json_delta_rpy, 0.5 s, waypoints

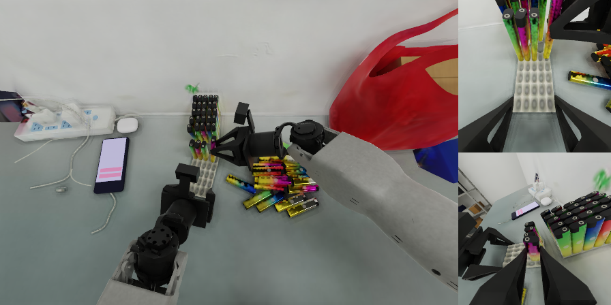R 519 82 68, 10 94 -34, 91 -22 -34, 22. L 431 134 13, 70 -15 -70, -22 -97 -1, 69. Camera 287 50 532, 43 0 -90, -1 -100 -1

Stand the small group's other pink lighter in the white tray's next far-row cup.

{"right": {"position": {"x": 4.7, "y": 4.9, "z": -13.8}, "rotation": {"roll": -1.0, "pitch": -2.3, "yaw": 0.0}, "grip": 0.13}, "left": {"position": {"x": -1.7, "y": -0.5, "z": -1.7}, "rotation": {"roll": -0.1, "pitch": 0.6, "yaw": 0.0}, "grip": 0.72}}
